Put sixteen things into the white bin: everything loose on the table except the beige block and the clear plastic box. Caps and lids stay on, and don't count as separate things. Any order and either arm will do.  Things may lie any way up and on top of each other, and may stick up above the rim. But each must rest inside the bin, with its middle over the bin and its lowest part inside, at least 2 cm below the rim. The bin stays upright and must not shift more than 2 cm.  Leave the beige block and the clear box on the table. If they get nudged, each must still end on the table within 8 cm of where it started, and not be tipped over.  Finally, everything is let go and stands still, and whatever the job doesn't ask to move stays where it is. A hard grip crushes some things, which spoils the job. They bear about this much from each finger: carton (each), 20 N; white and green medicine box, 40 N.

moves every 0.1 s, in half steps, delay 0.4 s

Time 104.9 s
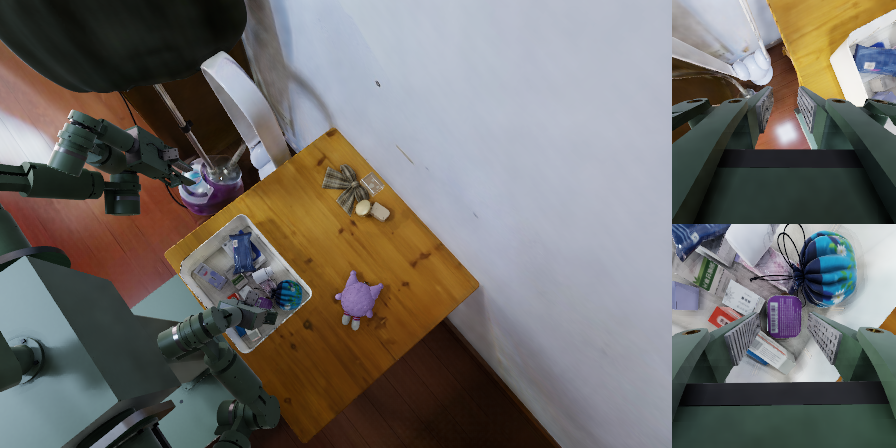C574 R452802278508599515595497469058e461770217 L405775364525597507525500403031e366762360

R504450500
R530428500
R554410496
R583438496501502503505
R610470492499502502505e587470489
R620496486499502502507e595482468
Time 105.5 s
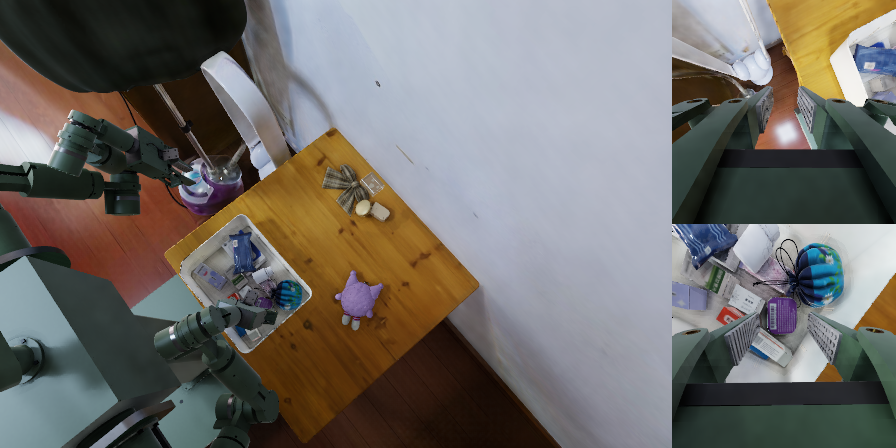C574 R456792277508599515595497469058e464766221 L405775364525597507525500403031e366762360

R624512487499502502505
R620520486497504501507
R621524484499504502505
R614532485
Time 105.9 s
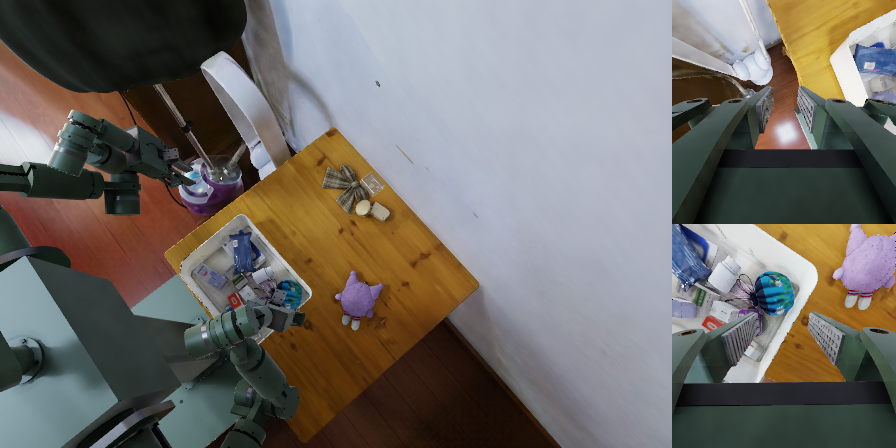C574 R474784275506599514595499468061e475760222 L405775364525597507525500403031e366762360

R607540485e566484437
R569542488497502501500e551486445
R538542488
R516524495
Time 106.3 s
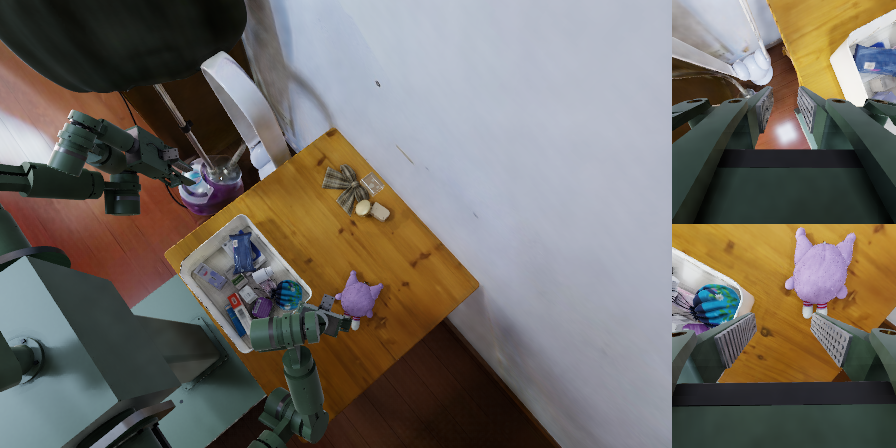C574 R500789273505599514594500467066e491758212 L405775364525597507525500403031e366762360

R504504497
hold
hold
R502522501500504500500
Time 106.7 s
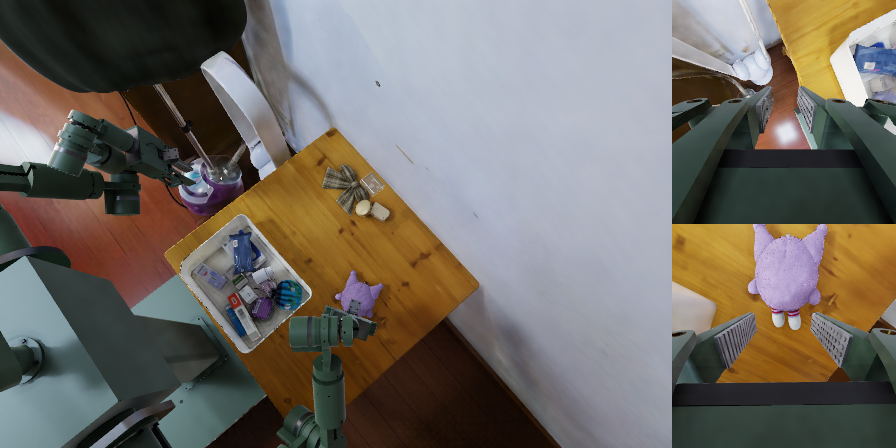C574 R513797271505599513594500466066e499757202 L405775364525597507525500403031e366762360

R503546499500506500500
R501556498
R502558501e511504465
R502544501e521494468
R505528496
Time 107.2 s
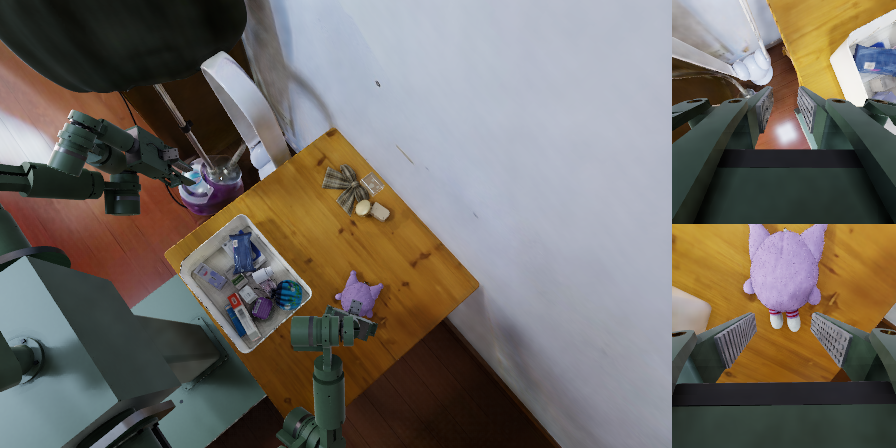C574 R514801271505599513593500464066e498758201 L405775364525597507525500403031e366762360

R501514498500502500460
R500502500500502500460
R500500500500500500460
R500500500500500500460
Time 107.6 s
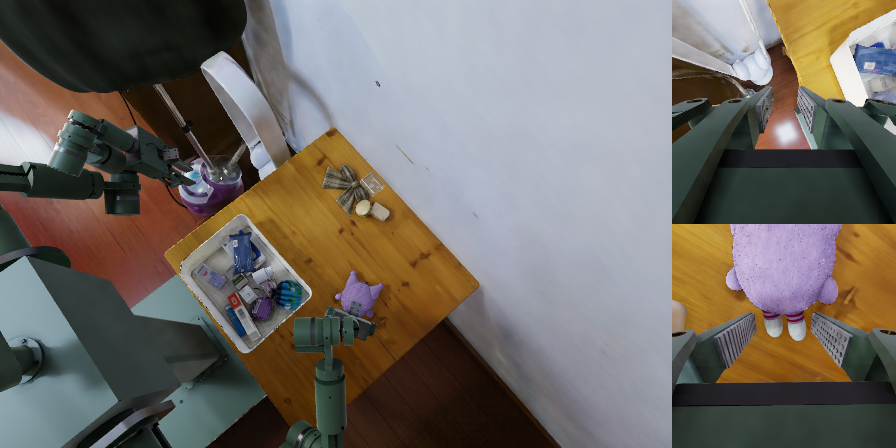C574 R514812272505599513593500464066e499760195 L405775364525597507525500403031e366762360

R500500500500500500460
R500500500500500500460
R500486500
R500474500
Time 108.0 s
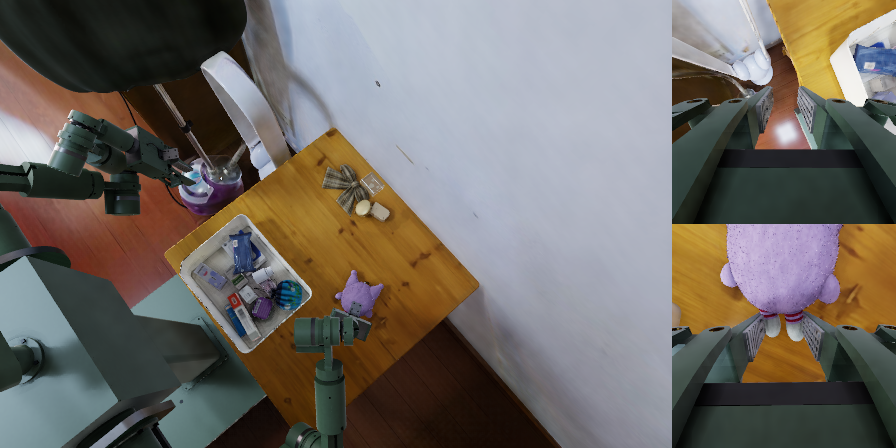C574 R514813271505599513593500463041e499760195 L405775364525597507525500403031e366762360

R499464502e527470500
R499456502e530464502
R505462498
R502470501
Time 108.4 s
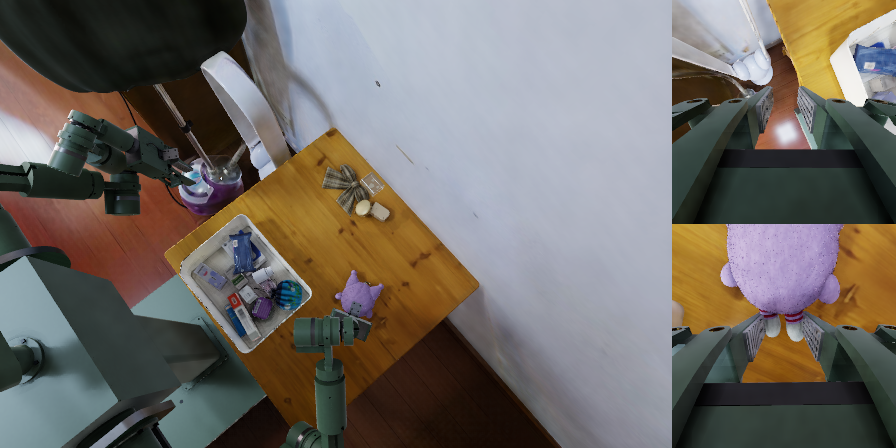C574 R514810271505599513593500463041e500759196 L405775364525597507525500403031e366762360

R501484503
hold
hold
hold
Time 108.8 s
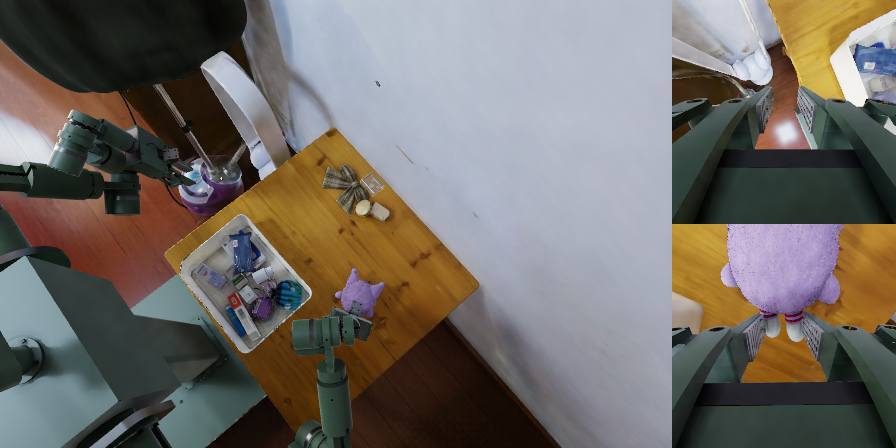C574 R514803271505599513593500463041e504754196 L405775364525597507525500403031e366762360

R498476499
R494452499500502500490
R465432502498510504490
R437418504499518506490
R409440507501524507490
